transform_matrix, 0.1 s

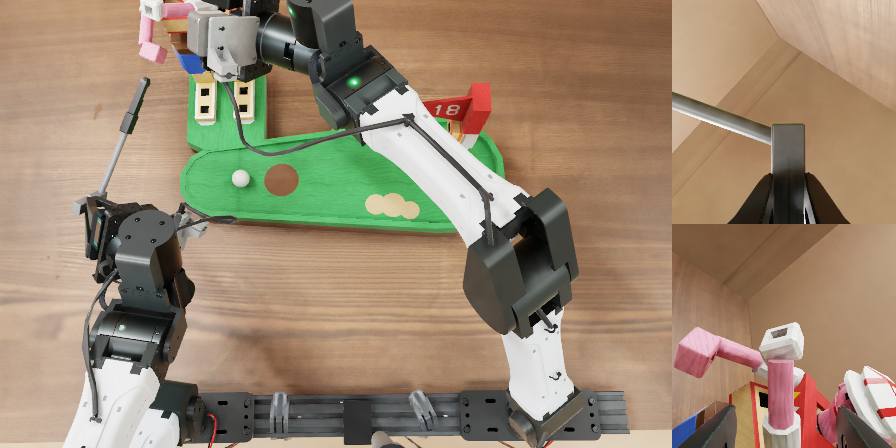R 471 188 315, 42 89 -15, 64 -18 75, 48. L 266 340 201, 68 67 -30, -65 36 -67, 15. Camera 32 22 907, 28 1 -96, -1 -100 -1
right matrix: -0.640 0.641 0.423 0.471 0.411 -0.179 0.894 0.188 0.649 0.746 -0.149 0.315; gripper: 0.048
left matrix: 0.343 -0.652 0.677 0.266 -0.650 0.356 0.672 0.340 -0.679 -0.670 -0.301 0.201; gripper: 0.015

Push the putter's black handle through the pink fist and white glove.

right matrix: -0.637 0.650 0.414 0.474 0.407 -0.173 0.897 0.191 0.655 0.740 -0.154 0.308; gripper: 0.047
left matrix: 0.354 -0.651 0.671 0.267 -0.646 0.348 0.679 0.341 -0.676 -0.674 -0.297 0.202; gripper: 0.000
